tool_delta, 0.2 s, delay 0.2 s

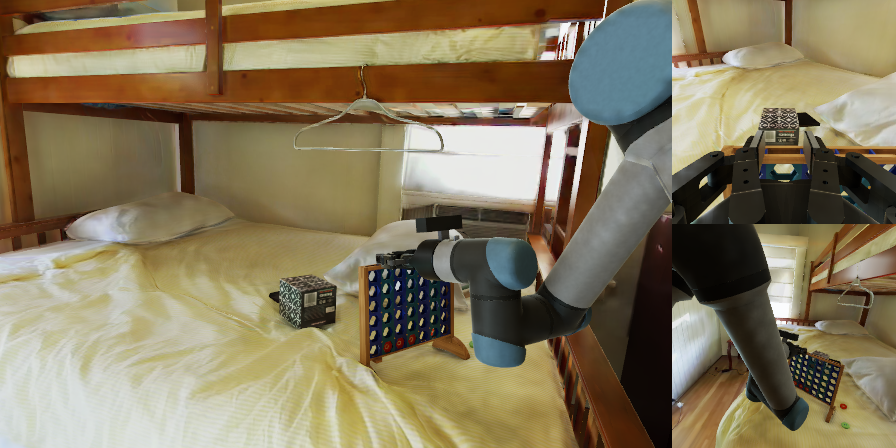R 122 225 807, -52 22 82, 85 1 53, 35. Camera 484, 1 19 98, 100 -3 0

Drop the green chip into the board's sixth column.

R506514477489494514500
